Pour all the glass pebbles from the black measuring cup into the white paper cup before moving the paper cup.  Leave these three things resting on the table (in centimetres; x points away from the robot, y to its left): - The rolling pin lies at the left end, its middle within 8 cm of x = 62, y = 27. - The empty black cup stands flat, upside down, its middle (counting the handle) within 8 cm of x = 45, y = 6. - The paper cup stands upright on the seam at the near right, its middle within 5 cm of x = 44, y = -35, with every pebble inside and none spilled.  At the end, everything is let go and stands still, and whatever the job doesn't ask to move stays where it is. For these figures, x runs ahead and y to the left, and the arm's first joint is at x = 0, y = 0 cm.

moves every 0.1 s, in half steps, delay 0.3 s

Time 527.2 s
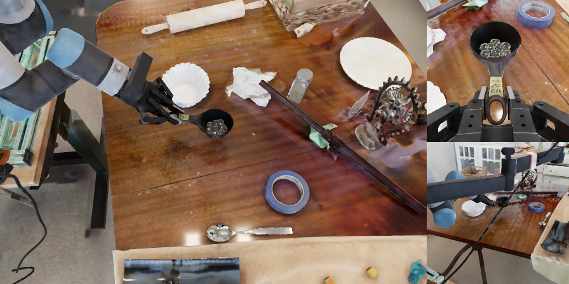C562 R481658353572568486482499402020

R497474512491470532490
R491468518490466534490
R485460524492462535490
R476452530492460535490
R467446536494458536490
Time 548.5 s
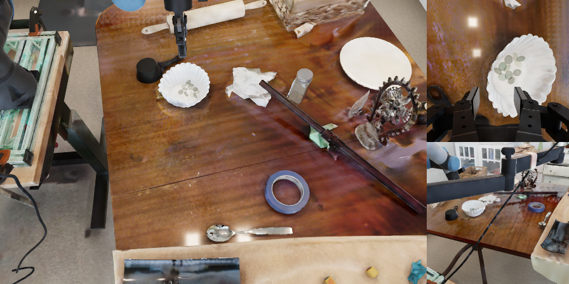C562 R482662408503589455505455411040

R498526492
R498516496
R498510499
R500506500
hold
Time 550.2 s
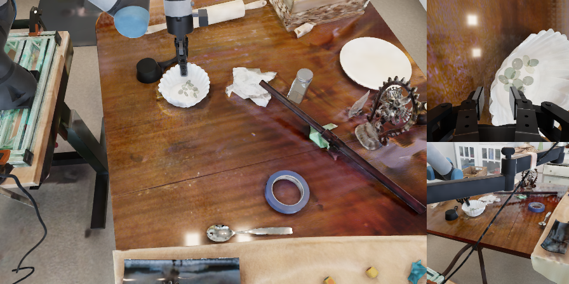C562 R481674403502589455505455411023

R500474500
R500464500
R500456500
R502462501
R502470501
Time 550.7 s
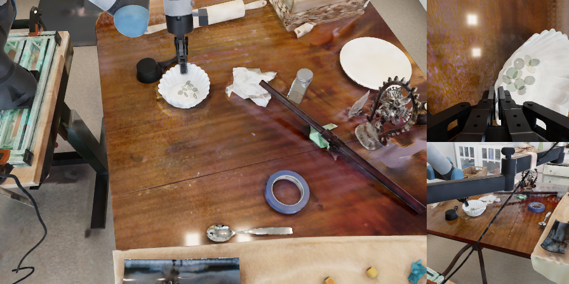C562 R481673403502589455506455411003

R502480501
R502488501
R500492500
R500494500
hold
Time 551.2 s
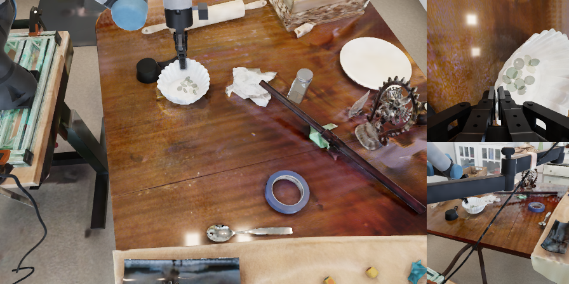C562 R481669403502589455506455411003

hold
hold
hold
hold
hold
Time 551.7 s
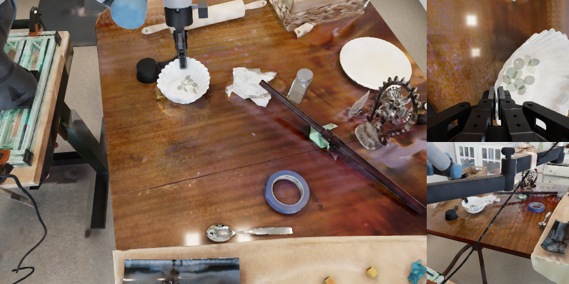C562 R481668404502589455505455411003

R501504487
R502506452
R504508398503502499497
R500510336
R490510278504502500497
R474508232
R473506281
R454502267
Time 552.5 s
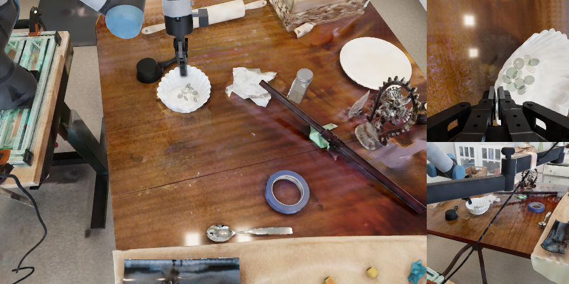C562 R482668393502590455505455411003

R435500259
R416498249498500499497
R427498302
R420496316
R423496346496500500497
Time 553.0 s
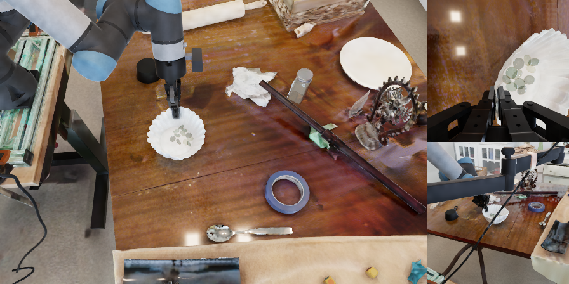C562 R477669357502590457505457410003

R434496377
R451498414
R470498447
R482500472
R490500486
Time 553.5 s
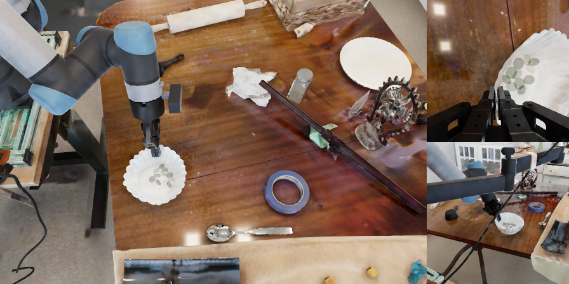C562 R466669330502589455505455411003

R494500494
R498500496
hold
hold
hold
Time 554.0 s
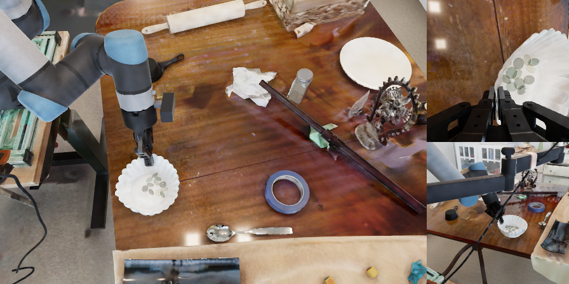C562 R463668326502589455505455411003

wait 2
R500504500
R500508500
R500512500
R499514502
R499516502
R499518502
R499518502
R499516502
R499516502
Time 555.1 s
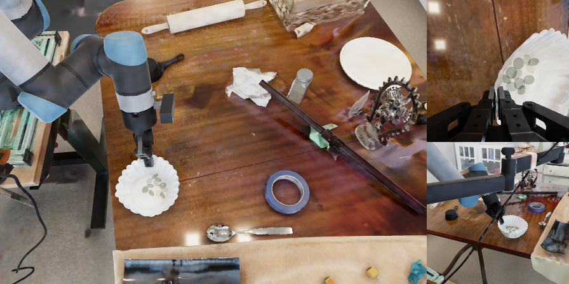C562 R463669325503589455504454411003

R499516502
R499516502
R498516503
R498516503
R498516503
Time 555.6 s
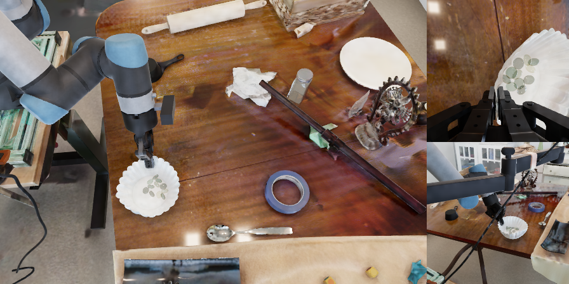C562 R463670325503589454504454411003

R499516502
R499516502
R499514502
R499512502
R498510503
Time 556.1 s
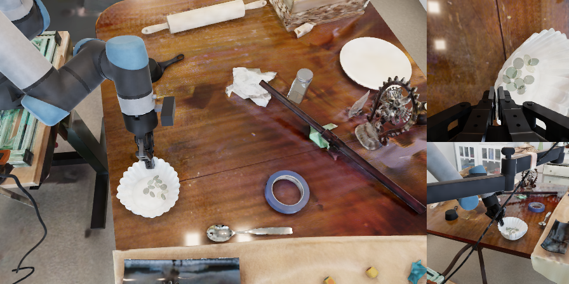C562 R463672325503589454504454411003

R498508503
R498508503
R499506502
hold
hold
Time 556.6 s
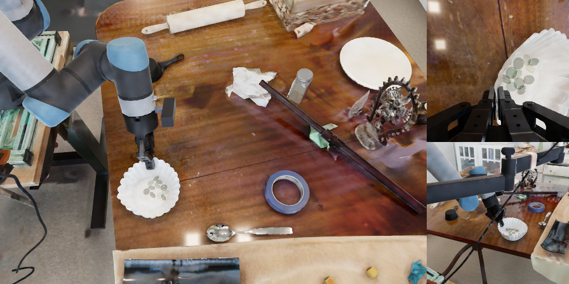C562 R463673325503589455504455411003

hold
hold
R500498500500498500538
R500498500500498500538
R500498500500500500538
R500498500500500500538
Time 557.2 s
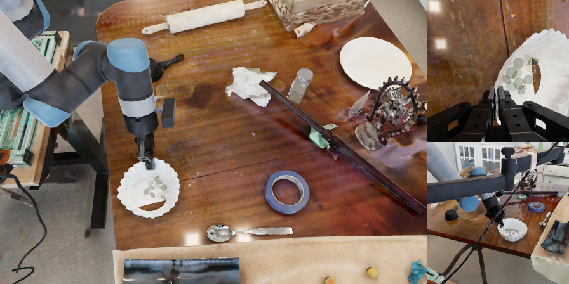C562 R463674325502589455505455411003

R500488504500500500529
R500476512500500500514
R500474512
R500464514
R499460516
